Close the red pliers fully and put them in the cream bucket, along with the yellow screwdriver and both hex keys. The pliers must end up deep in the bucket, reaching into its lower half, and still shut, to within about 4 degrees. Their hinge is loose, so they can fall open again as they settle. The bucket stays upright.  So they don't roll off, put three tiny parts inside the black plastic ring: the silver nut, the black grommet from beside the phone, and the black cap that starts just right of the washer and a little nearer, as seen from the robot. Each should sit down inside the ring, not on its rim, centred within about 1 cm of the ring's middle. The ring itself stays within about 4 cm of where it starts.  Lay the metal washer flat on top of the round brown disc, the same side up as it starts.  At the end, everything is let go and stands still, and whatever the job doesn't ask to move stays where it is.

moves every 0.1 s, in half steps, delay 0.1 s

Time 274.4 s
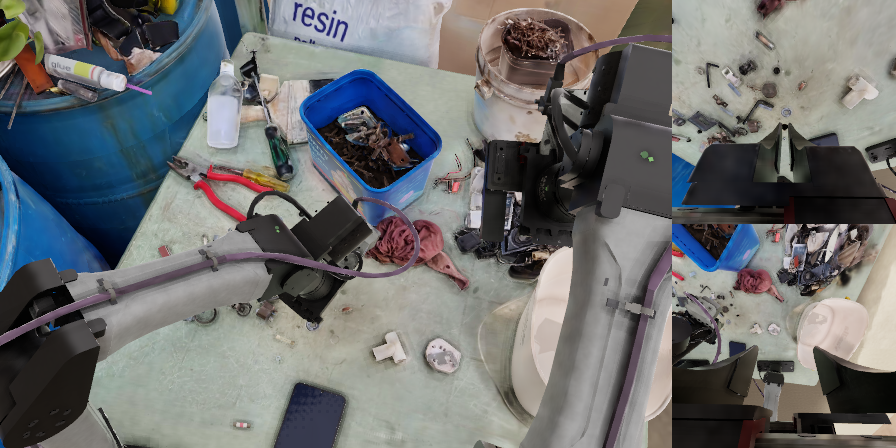C560 R556627319506589545599499490087 L487689319518596523577501436009

L417470516506500490500
L421468518508502490500
L447470516508504490500
L451474518508504490500
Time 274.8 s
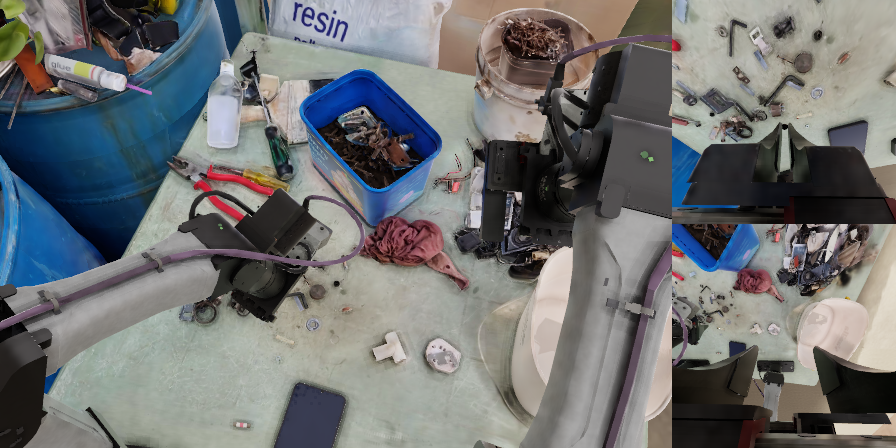C560 R556627319506589545599499490087 L473688320517596523579501439009

L443476515508504490500
L423478516508500490500
L445474517510502490500
L455482518510504490500
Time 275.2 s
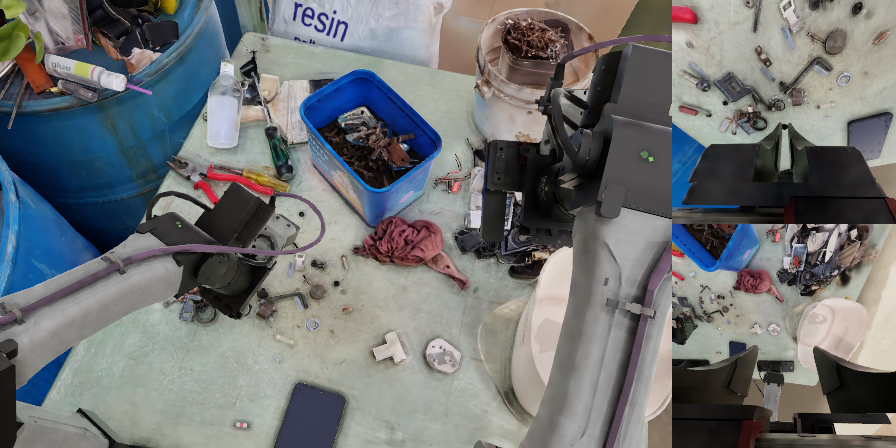C560 R556627319506589545599499490087 L461688321517596524581500441009

L463492514508506490500
L459498514508504492500
L465492518510502490500
L483490521514504491500
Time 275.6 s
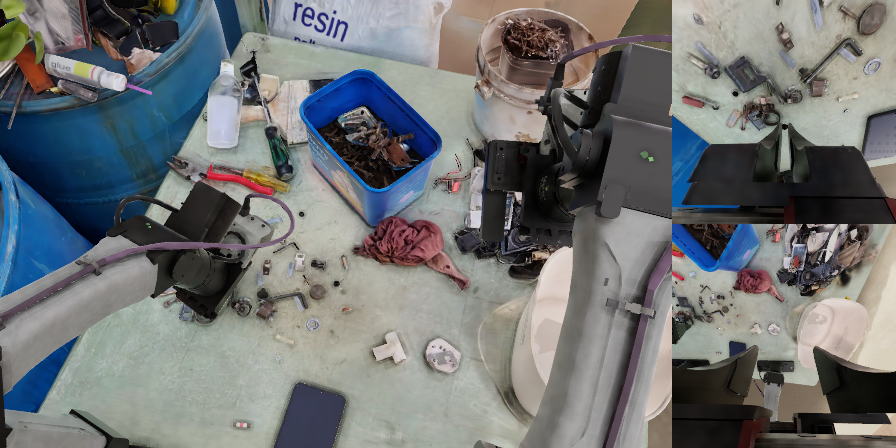C560 R556627319506589545599499490087 L453691321517596522581499441009

L493492520514504491500
L499494518512504491500
L499494518512502491500
L499494520512502491500
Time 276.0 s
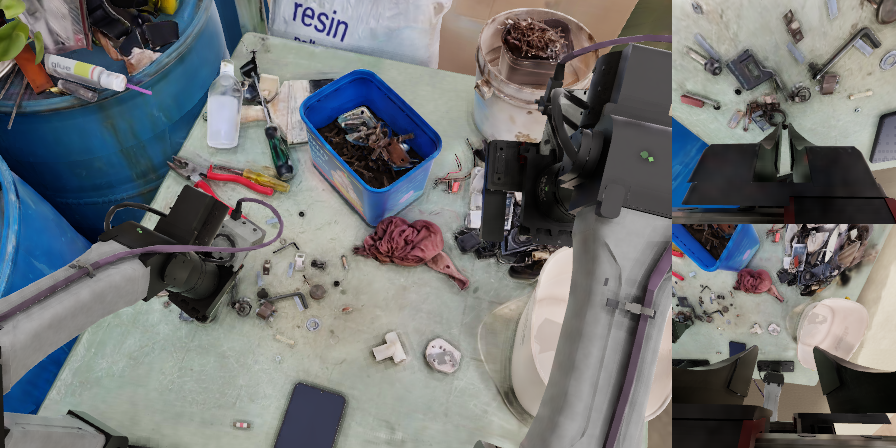C560 R556627319506589545599499490087 L452694321517596522580499440009

L499494520512502493500
L499492520510502492500
L501486518510498494500
L499484516510496494500
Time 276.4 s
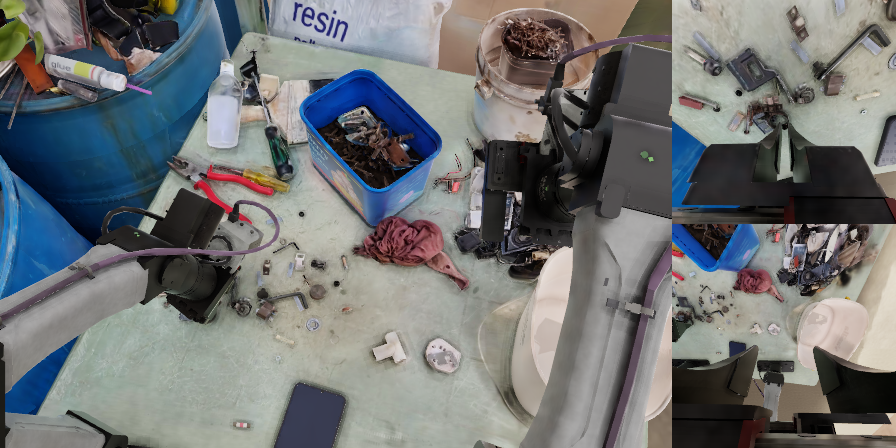C560 R556627319506589545599499490087 L451695322518596523580499440009

L501484514508496496500
L501484514508496496500
L501484514510498496500
L501484514510498496500
L501484514508498496500
L501484514510498496500
L501484514510498496500
L501484514510496496500
L501482516510496496500
L501482516510498496500
L501482516510498494500
L501482516510498494500
L501482516510498496500
L501482514510496496500
L501482514510496496500
L501482514510498496500
L501482516510498494500
L501482516508498494500
L501482514510496496500
L501482514510496496500
L501482516510496496500
L501482514510498496500
L501482514510498494500
L501482514510498494500
L501482514510498496500
L501482516510496496500
L501482516510496494500
L501482516510498494500
L501482516510498496500
L501482516510498496500
L501482516510496494500
L501482516510496494500
L501482516510498494500
L501488516510498496500
L501494516510498496500
L501498516508496496500
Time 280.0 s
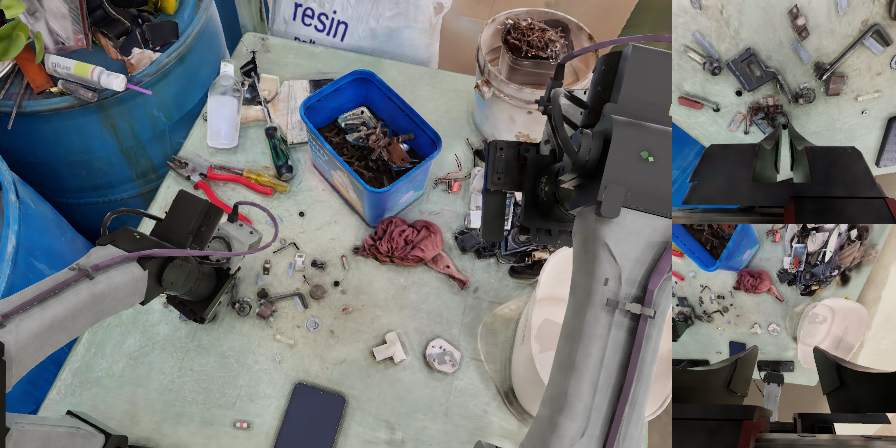C560 R556627319506589545599499490087 L451696321518596523580499440009

L501502514508496496500
L501502516508496496500
L499500514508498496500
L501496516508498496500
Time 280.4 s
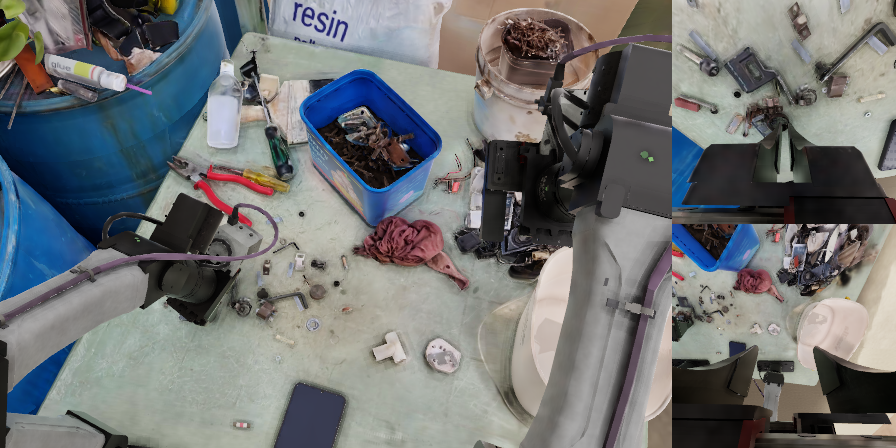C560 R556627319506589545599499490087 L451697321518595524580500440009

L501496516508498496500
L501496516506496496500
L501496516506496496500
L501496516508498496500
L501496516508498496500
L501494516506498496500
L501494516506496496500
L501496514506496496500
L501496514506496496500
L501494516508498496500
L501496514506498496500
L501496516508498496500
L501496516506496496500
L501496516506496496500
L501494514506498496500
L501494516508498496500
L501496516506498496500
L501496514506496496500
L501494514506496496500
L501494516508496496500
L501496516508498496500
L501496516506498496500
L501494516508498496500
L501496514506496496500
L501496514506496496500
L501496516506498496500
L501494516508498496500
L501494516508498496500
L501496516506496496500
L501496516506496496500
L501494516508498496500
L497488514508496494500
L495480512510496492500
L497484516514496491500
L499488520519496489500
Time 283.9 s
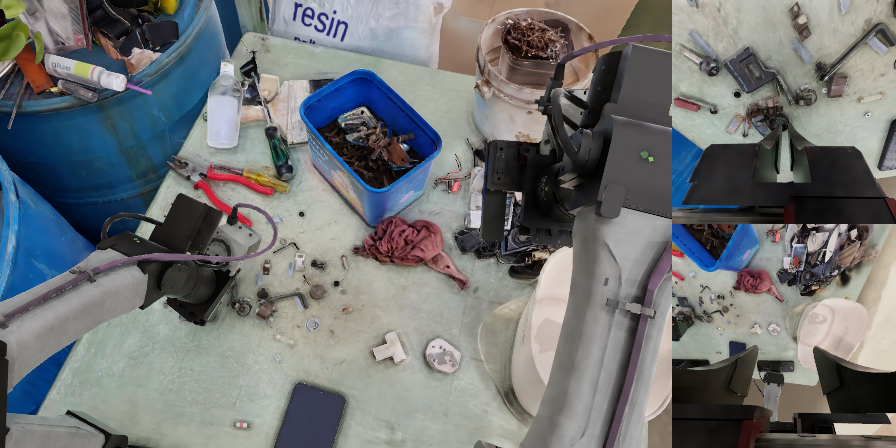C560 R556627319506589545599499490087 L451697321519595525580499441009

L501490522518496491500
L501490518514498493500
L501492514510498496500
L501492514508498496500
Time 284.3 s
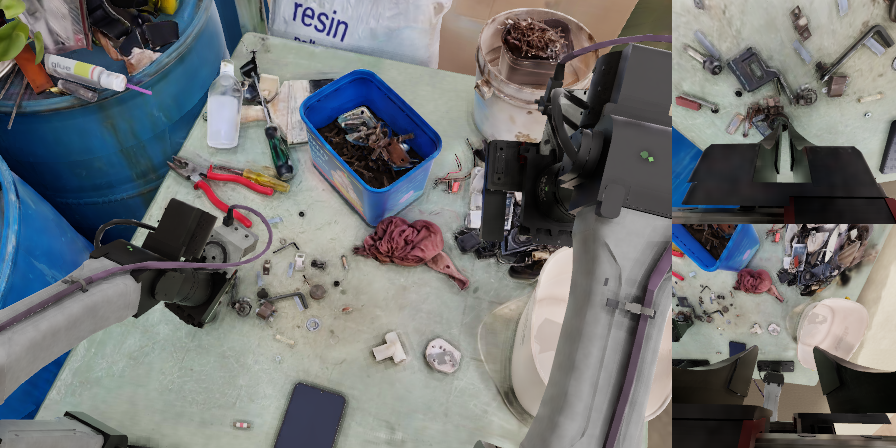C560 R556627319506589545599499490087 L450697321521594527581499441009

L501492514508498496500
L501490514508498496500
L501492514508498496500
L501492514508498496500
L501492514508498496500
L501492514508498496500
L501492514508498496500
L501492514508498496500
L501492514508498496500
L502492510506500496500
L502492508
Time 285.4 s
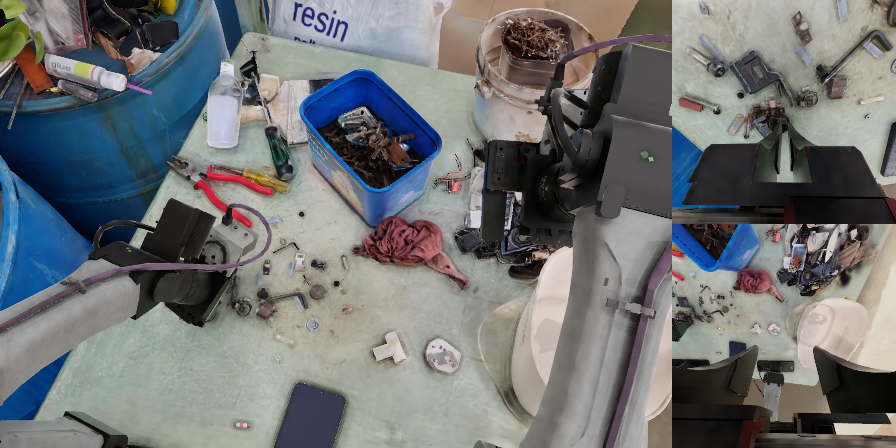C560 R556627319506589545599499490087 L451697323522593530581500441009

L502492504
L500492502
L500494502
L500494500
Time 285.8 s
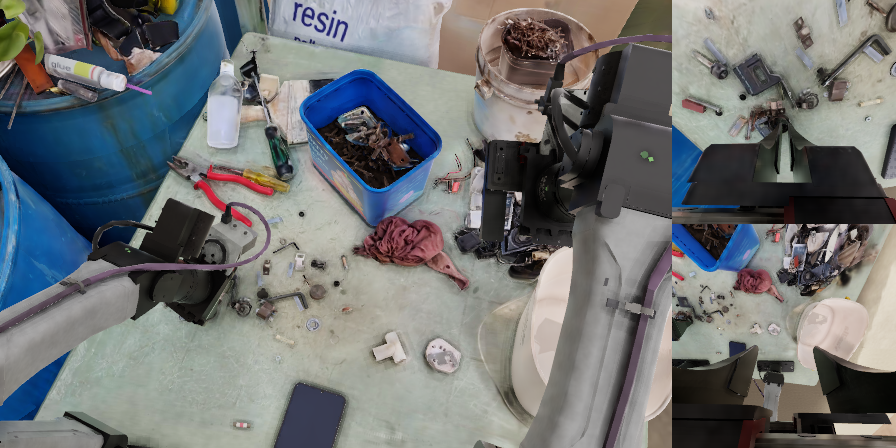C560 R556627319506589545599499490087 L451697323522593531581500441009

L500494500
L500492500
L500492500
L500492500
L500492500
L500492500
L500488506502500500500
L497486512502498498500
L500486510
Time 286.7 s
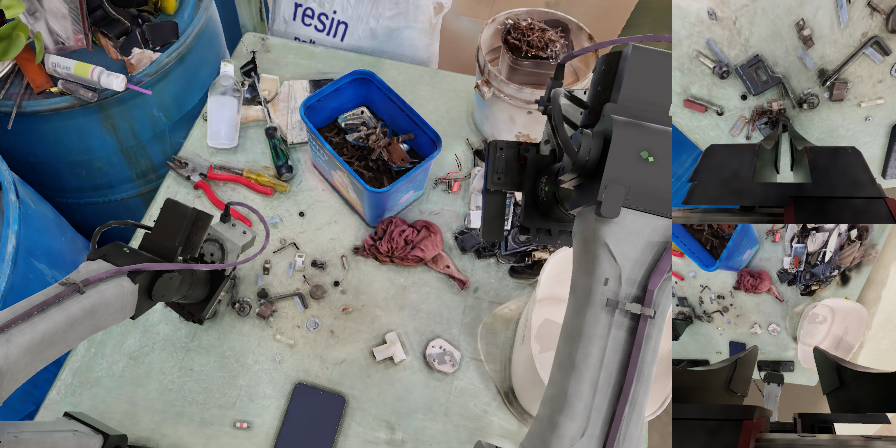C560 R556627319506589545599499490087 L450697324522592531581500442009

L502486510
L506486506
L506486506
L506486506
L506486506
L506486506
L506486506
L506486506
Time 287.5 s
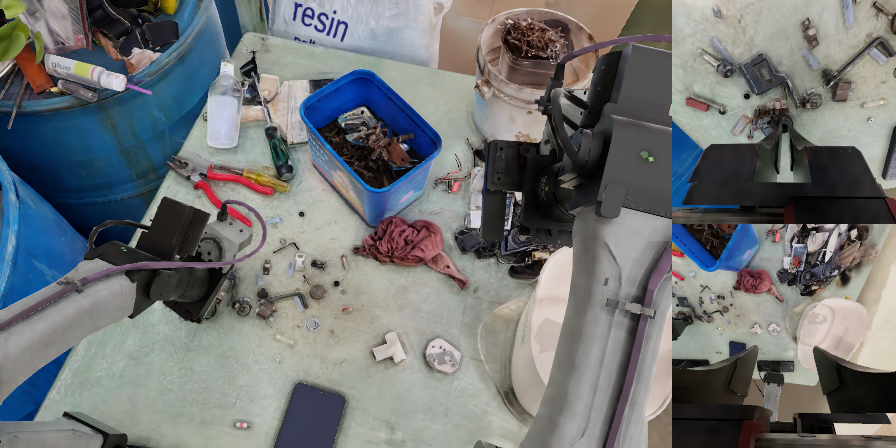C560 R556627319506589545599499490087 L450696324522592532582500443009

L506490504
L502496498
L500500496
L500502494
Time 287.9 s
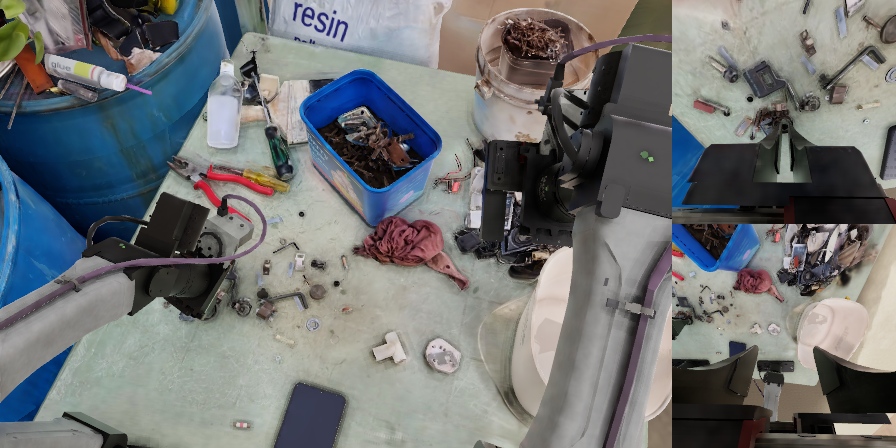C560 R556627319506589545599499490087 L450695325523592533582500442009

L500502496
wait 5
L502504494
L504508494498502502500
L502508494
L500508496
L500508496
L500508496
L500508496
L500508496
L500508496
L500506496
L500506496
L498506496
L498506496
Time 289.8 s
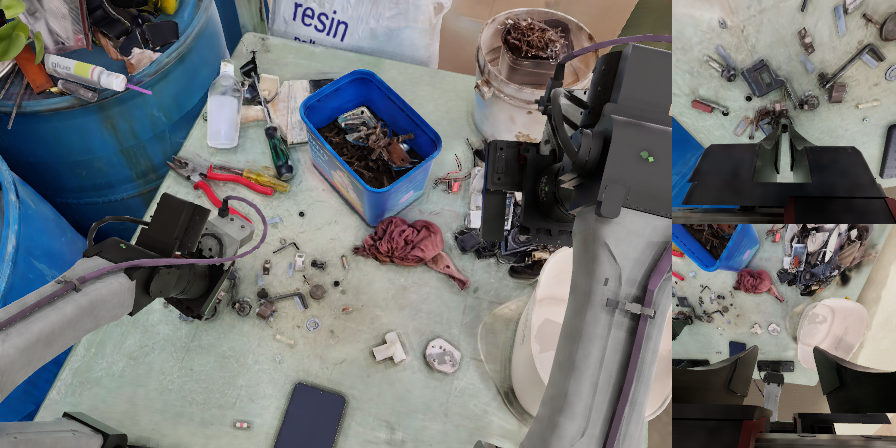C560 R556627319506589545599499490087 L451695325523592532582500442009

L498506496
L498506496
L498506496498500502514
L498508496498500502507
L498506498
L498506498
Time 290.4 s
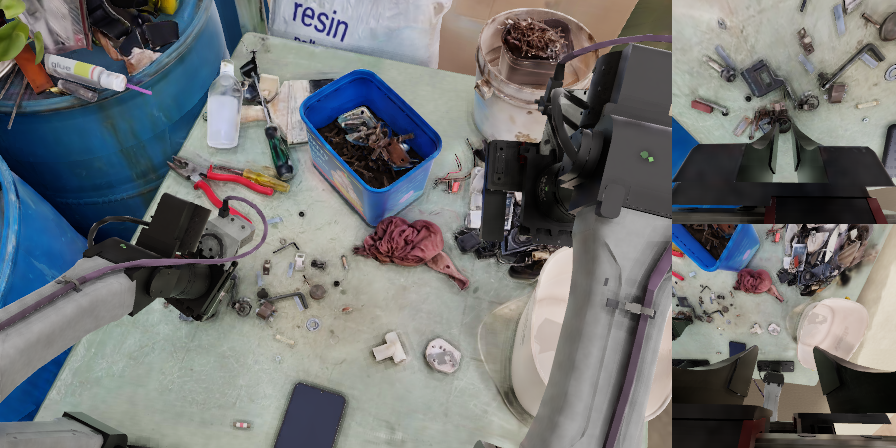C560 R556627319506589545599499490087 L451695325523592532581500442016

L498506498
L498506498
L498506498
L498506498
L498506498
L498504498
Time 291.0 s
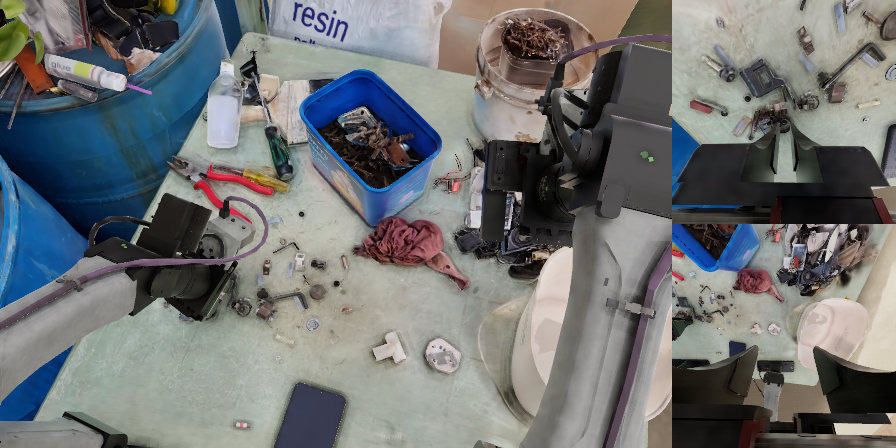C560 R556627319506589545599499490087 L451695325523592532581500442016

L498502498
L498502500
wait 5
L504460492500496502506
L511416486500496504506
L535416474500498504500
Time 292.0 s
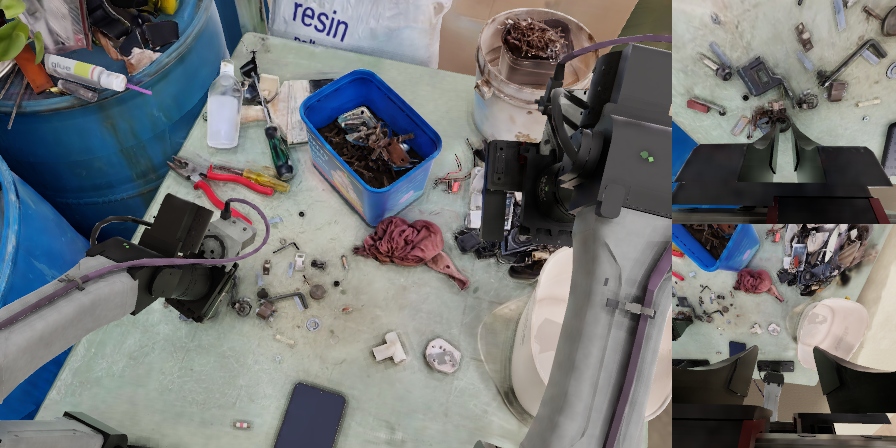C560 R556627319506589545599499490087 L452693323521593529581500441021

L554430464502498502500
L557466447496498504500
L555486443494494506500
L558488451496492504500
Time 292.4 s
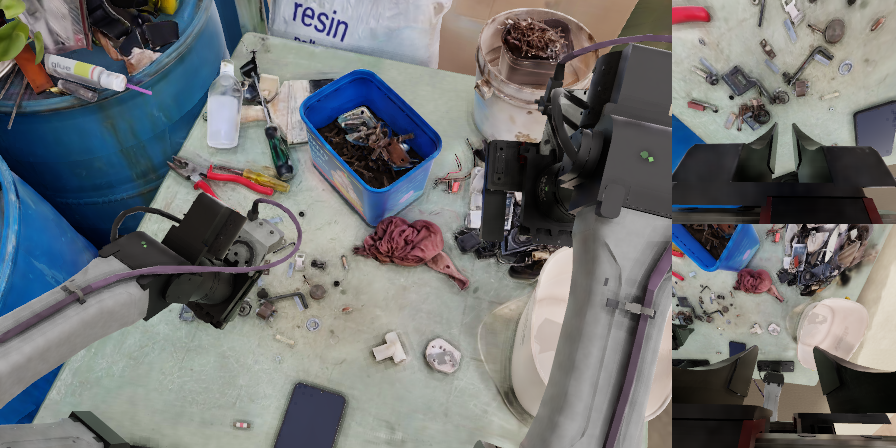C560 R556627319506589545599499490087 L463686316522594527577501436022

L564488461500490502500
L562500469500490500500
L553508476502490500500
L545510486504490498500
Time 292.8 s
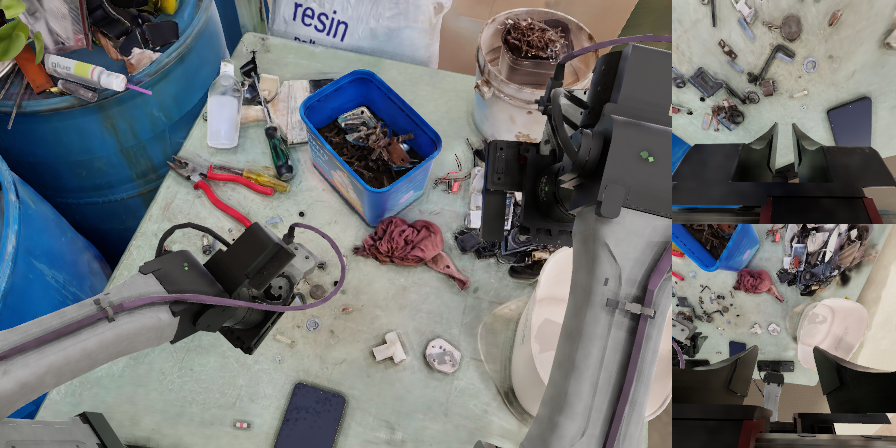C560 R556627319506589545599499490087 L473687308521595524575501434022

L542506498506490496500
L536506508506490494500
L527510511506490494500
L523508513506492492500
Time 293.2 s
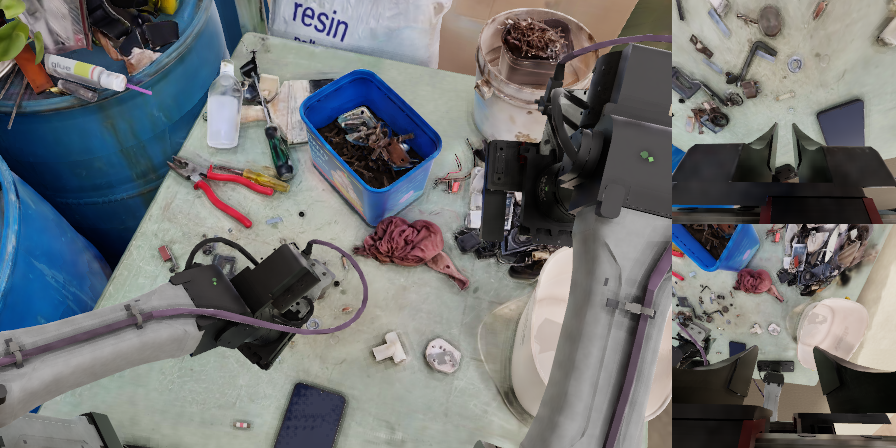C560 R556627319506589545599499490087 L477691305519595524575501434022

L522508511506494494500
L518512507506496496500
L514518505504496498500
L510518504504496498500
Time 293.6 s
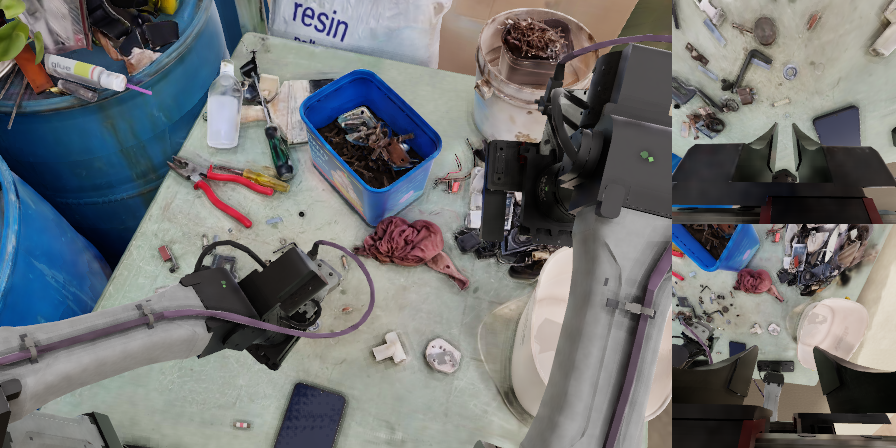C560 R556627319506589545599499490087 L479692306521595525575501434022

L504512502502496498500
L500506502500498498500
L500504502
L500504502
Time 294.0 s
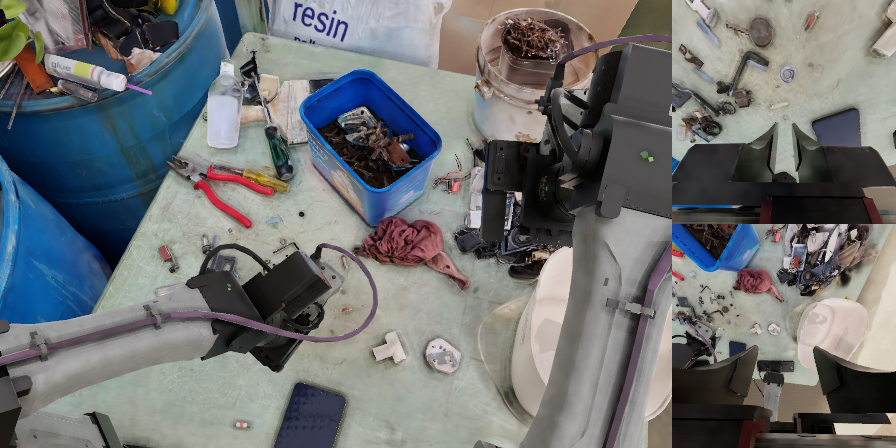C560 R556627319506589545599499490087 L480693306521595525575501434022

L500504502
hold
hold
hold
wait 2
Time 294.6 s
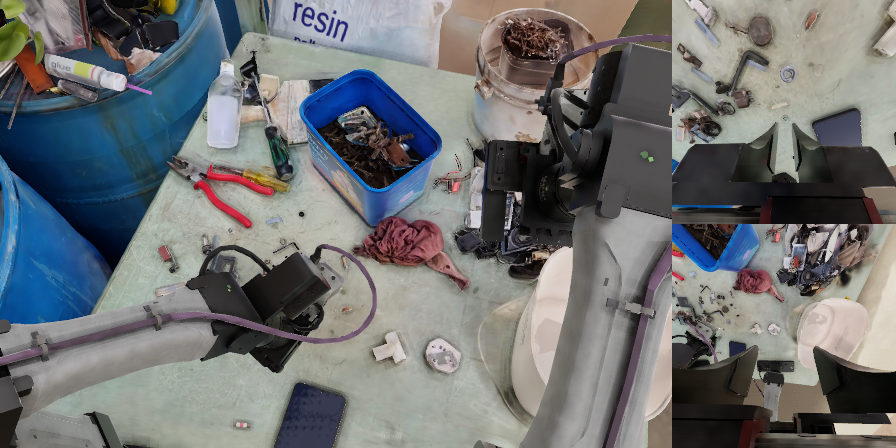C560 R556627319506589545599499490087 L480694306521595525575501434022

hold
hold
hold
L502508498
L504516498500498498500
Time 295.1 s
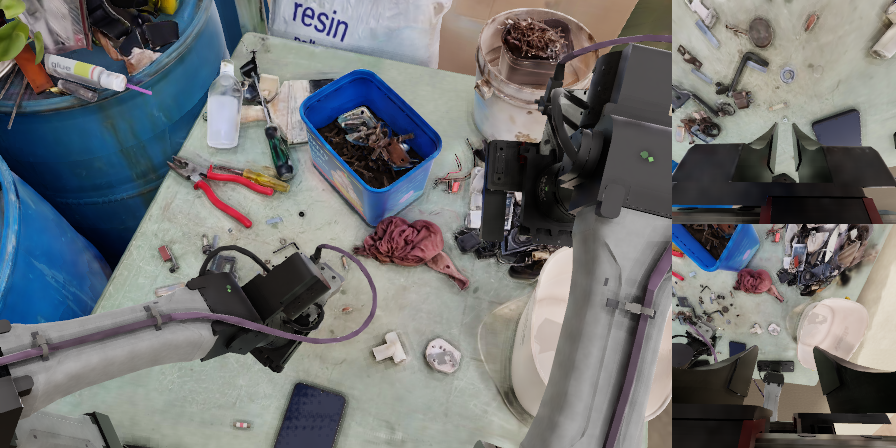C560 R556627319506589545599499490087 L480694306522594525575500434022

L506522500502498496500
L506522500
L508518502
L506514502
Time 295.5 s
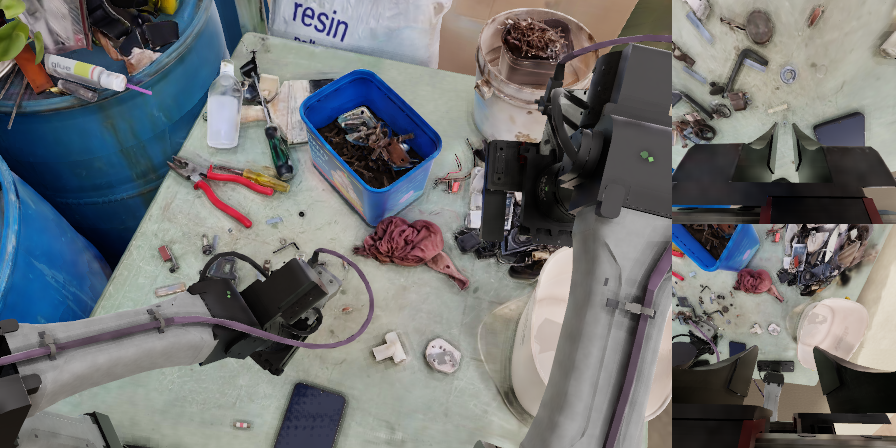C560 R556627319506589545599499490087 L480697305522594526576500435022

L502514500500502500500
L496514498500502504500
L498510500
L498506500
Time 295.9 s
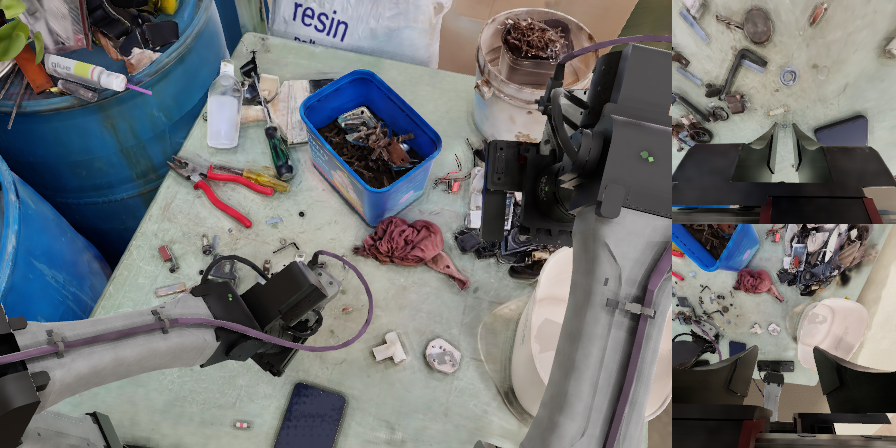C560 R556627319506589545599499490087 L480698305522594526576500435022

L500506500
L500506500
L500506500
L500506500
L500506500
L500506500
L500506500
L500506500
L500506500
L498506500
L500506500
L498506500500502502494
L498504500500502502494
L498504500500502502489
L496506498500502502491
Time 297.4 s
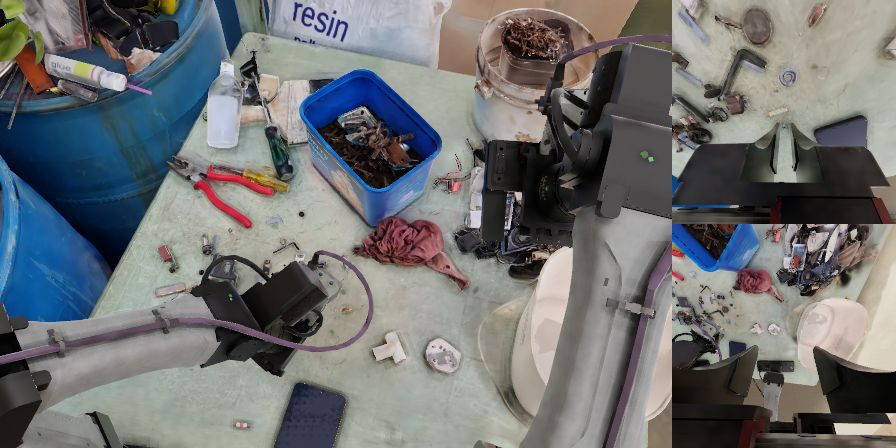C560 R556627319506589545599499490087 L480698305523594526576499435013

L496506500500502504492
L494506500500502504495
L494506500500502504495
L494506500500502504495
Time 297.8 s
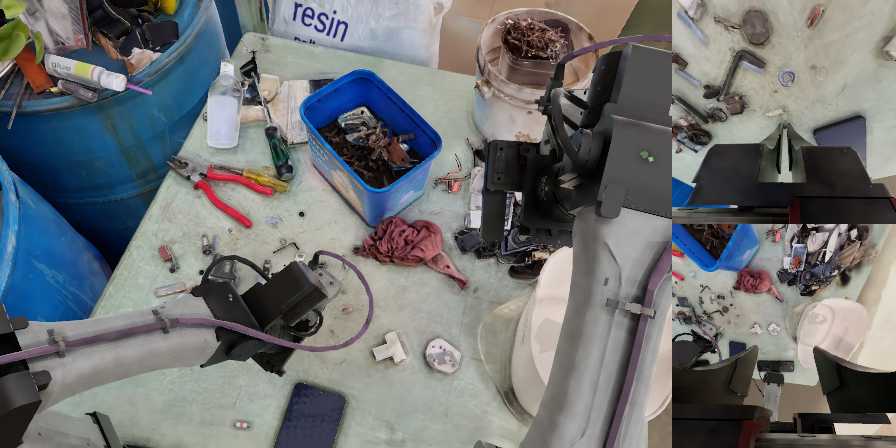C560 R556627319506589545599499490087 L480698305523594525576499435006

L494506500500502504495
L494506500500502504504
L494506498
L494504498
L494504500
L494504500
L494504500
L494468498
L492434498
L474410509
L459392524500502498500
L438414537
L424446538500500498500
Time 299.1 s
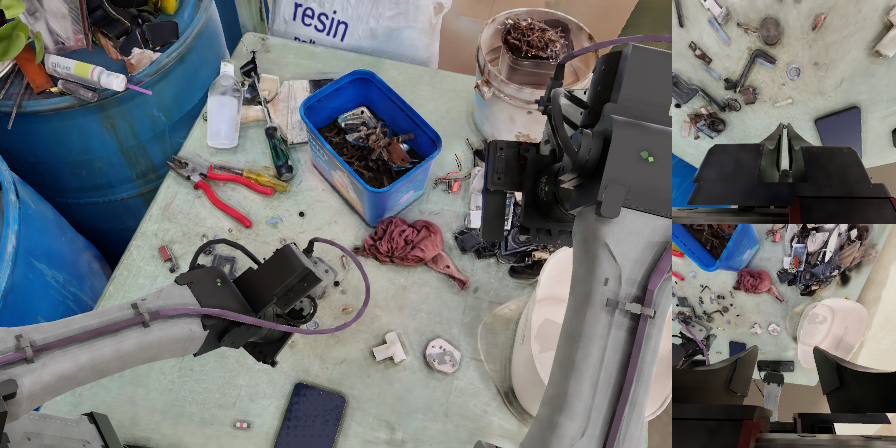C560 R556627319506589545599499490087 L475688309522594527578500437006

L424474530
L427484529498506498500
L427486529498506496500
L431484529500506496500
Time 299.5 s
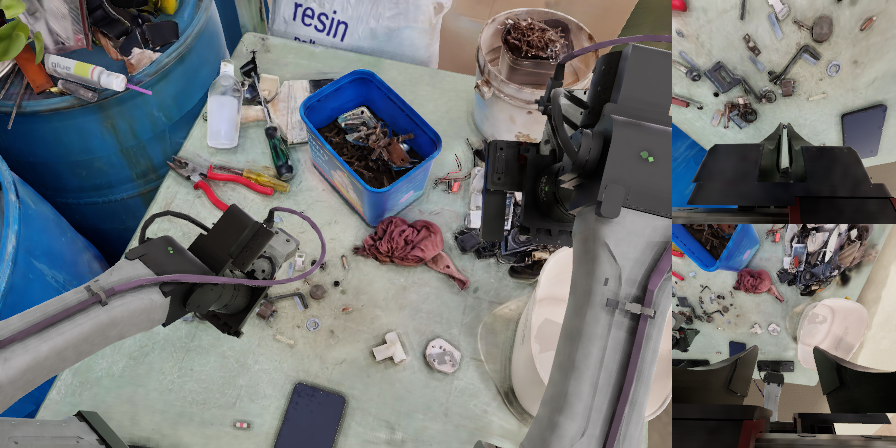C560 R556627319506589545599499490087 L462687317518595526580501441006

L445492525502508494500
L459500518502508494500
L469504515502508494500
L483500519506508492500
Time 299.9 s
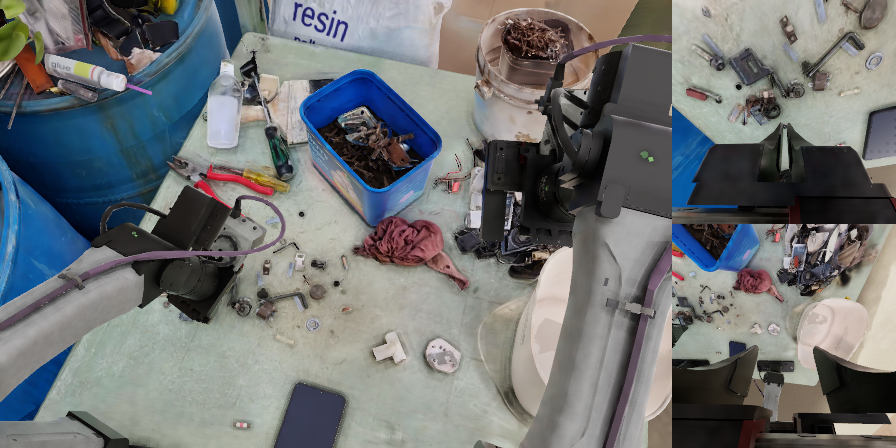C560 R556627319506589545599499490087 L452690320517596524581500442006

L493500520508508492500
L499504516506506492500
L501506512504504492500
L501506512504504492500
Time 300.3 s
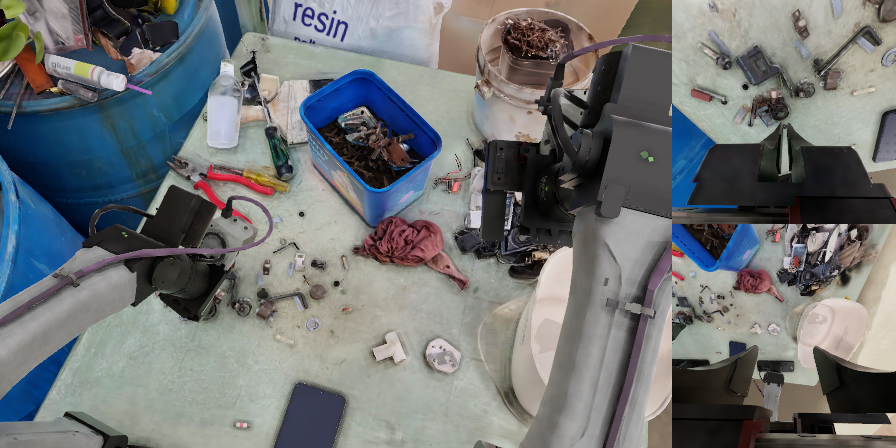C560 R556627319506589545599499490087 L450691322518595526581500441006

L501508512504504494500
L502508510504502494500
L504502510
L504496508504498496500
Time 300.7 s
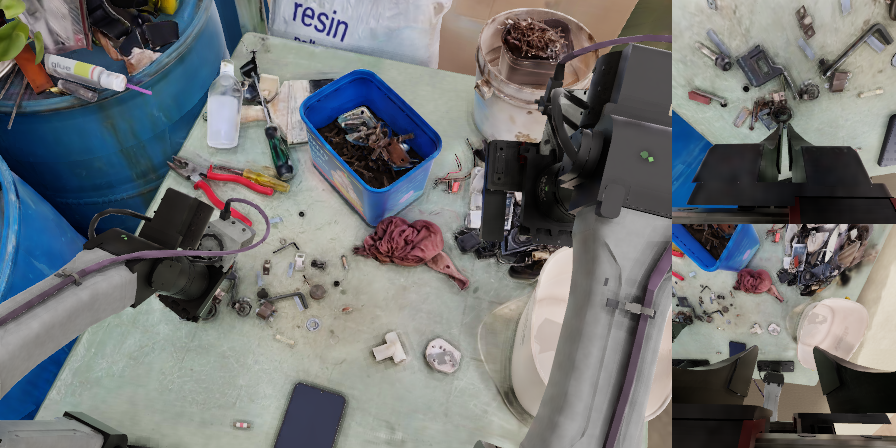C560 R556627319506589545599499490087 L449694322518595526581501441006

L504492506
L504492506
L504492506
L504492506
L504492506
L504492506
L504492504
L504494504
L504494504
L504494504
L502494502
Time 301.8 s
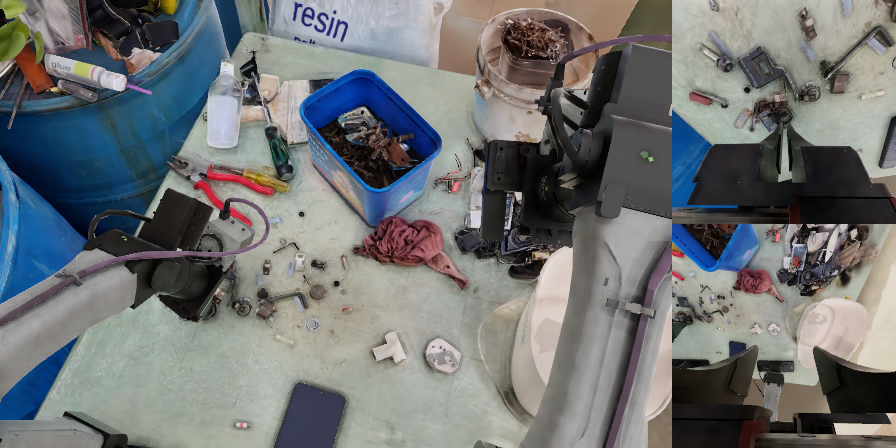C560 R556627319506589545599499490087 L449694323519595527581500441006

L502494502
L502494502
L502494502
L502494502
L502494502
L504494502
L504494502
L502494502
L502500502
L502506502
L502512502
L500518500
L500516500
L502512500
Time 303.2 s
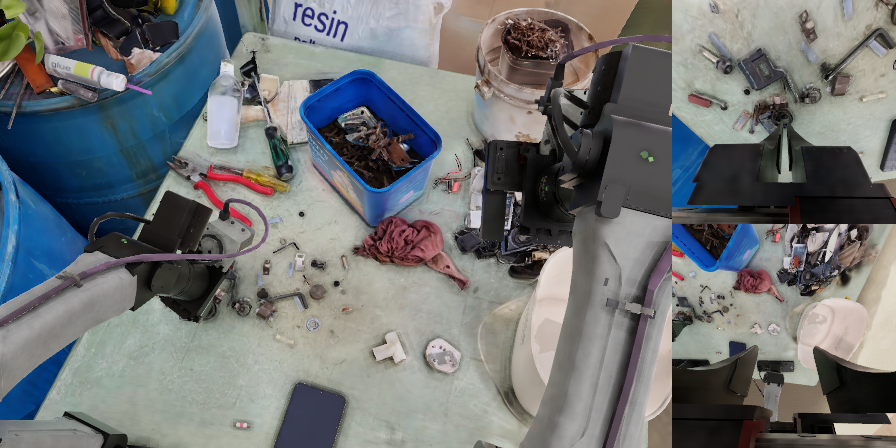C560 R556627319506589545599499490087 L449695323520594528581501441006

L502508500
L500508498
L500508496
L500508496
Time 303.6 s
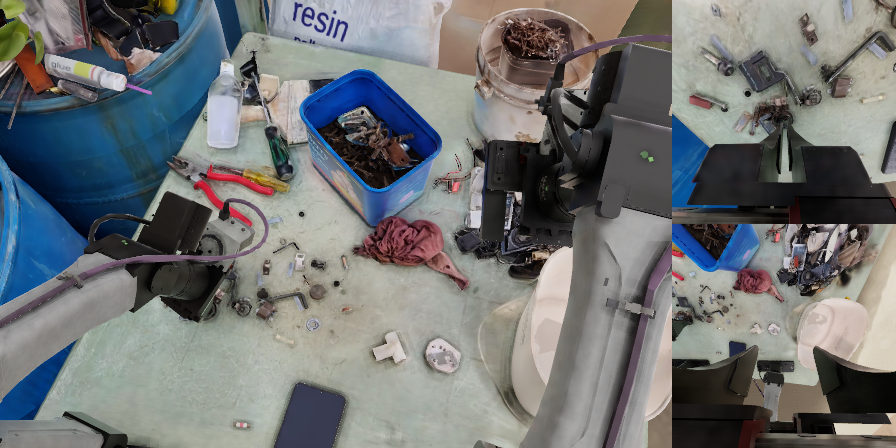C560 R556627319506589545599499490087 L449695323520594529581501441006

L500508496
L500508496
L500508496
L500508496
L500508496
L500508496
L500506496
L500502498
hold
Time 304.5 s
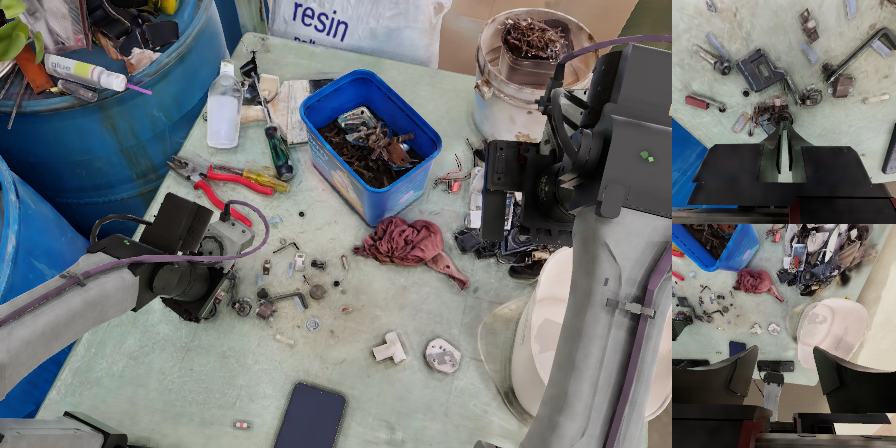C560 R556627319506589545599499490087 L449696323520594528581500441006

hold
L500500500498500500514
L500500500498500500507
hold
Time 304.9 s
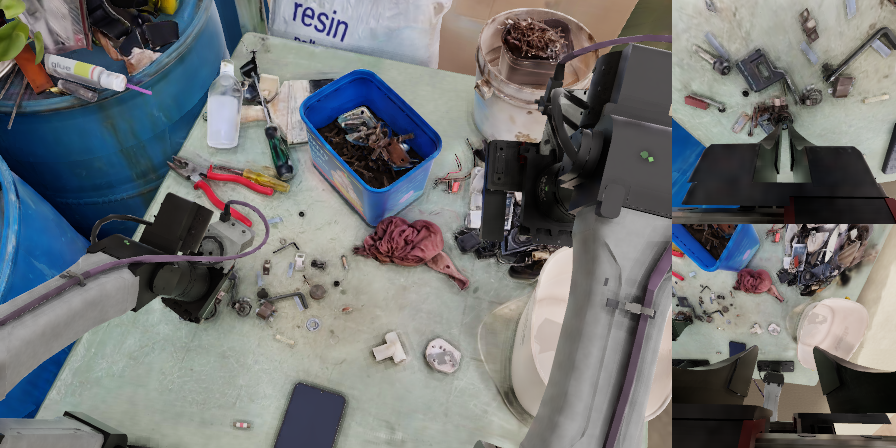C560 R556627319506589545599499490087 L449696323520594527581500441016

hold
hold
hold
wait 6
R480512503500488500460 L496468500
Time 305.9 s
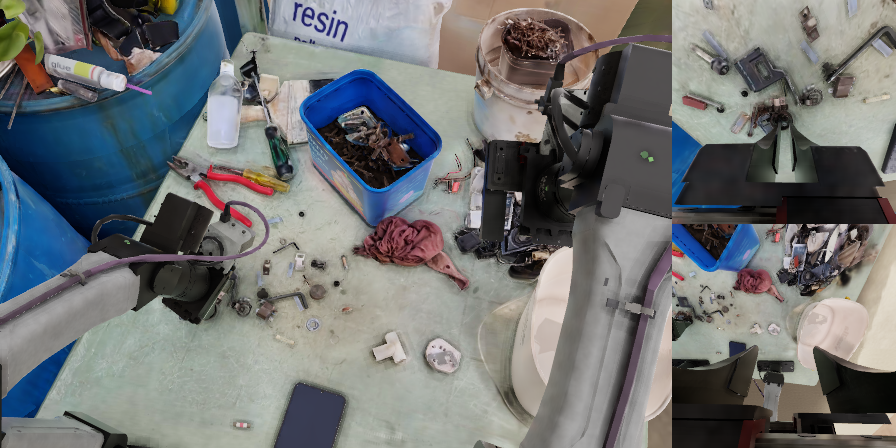C560 R556627319506589545599499490087 L449696323520594527581500441013

R462526506498476500460 L492438500
R447534510498468500460 L490420498
R441530513504462500474 L469416489504494500500
R441524515508460500481 L449422478504486500500
